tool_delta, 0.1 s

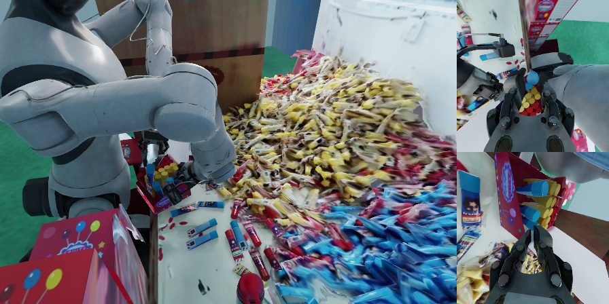R -184 610 657, -63 64 44, -53 -77 36, 4. L -251 500 599, -9 76 -64, -96 -23 -14, 23. Camera 735, 0 60 80, 100 0 0

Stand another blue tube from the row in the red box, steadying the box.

R500500506500501500499 L490503495501499503489
